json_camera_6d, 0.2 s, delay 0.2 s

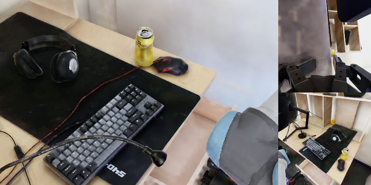R 305 88 1186, -91 -42 -6, 32 -59 -74, 38. Camera 852, 0 -69 -72
{"arm": {"position": [0.305, 0.088, 1.186], "rotation": [-0.275, 0.692, -0.668, 0.325, -0.587, -0.742], "gripper": 0.038}}

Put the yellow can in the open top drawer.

{"arm": {"position": [0.317, 0.073, 1.161], "rotation": [-0.210, 0.722, -0.659, 0.094, -0.656, -0.749], "gripper": 0.038}}
